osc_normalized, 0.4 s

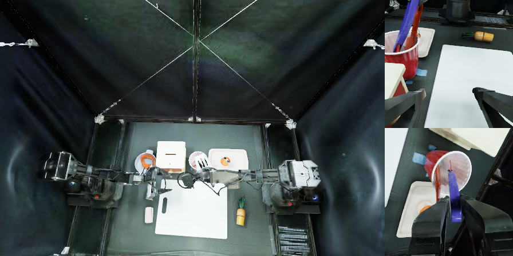R 96 -46 196, 43 19 -88, 78 41 47, 12. L 20 109 129, 3 -92 -39, -100 -6 6, 60. Camera -202 -13 1238, 43 2 -90, 3 -100 0

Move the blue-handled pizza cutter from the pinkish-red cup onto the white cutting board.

[0.000, -0.011, 0.391, 0.007, -0.001, 0.001, 1.00, 0.000, 0.000, 0.000, 0.000, 0.000, 0.000, -1.00]
